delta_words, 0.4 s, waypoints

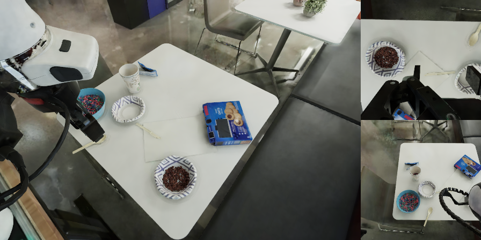R -203 323 204, -2 100 6, -77 -6 63, 66. Camera 650, -1 82 57, 100 1 0

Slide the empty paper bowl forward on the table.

R left 14 down 40 away 54 tipaway 3 ccw 1 tipright 2 close 46
